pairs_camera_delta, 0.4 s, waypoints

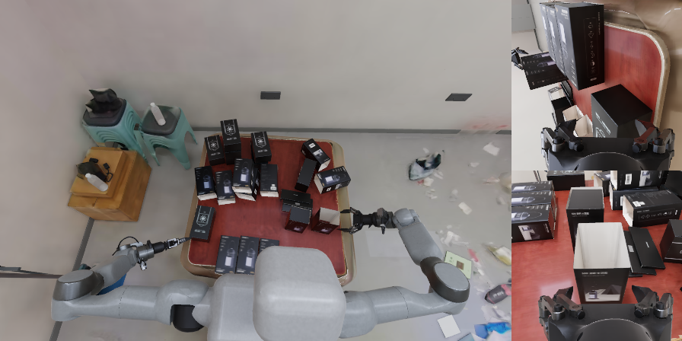R 423 258 1268, -75 17 64, 22 -85 48, 89. L -343 347 1252, 81 -11 58, -51 35 79, 89. Camera 1368, 2 -48 -88

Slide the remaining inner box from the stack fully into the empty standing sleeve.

R: position x=-3 y=-10 z=-77 rotation rx=+0.3 ry=+0.3 rz=+0.6 grip=-10 | L: position x=+0 y=+1 z=+0 rotation rx=+0.2 ry=-0.1 rz=+0.1 grip=+1
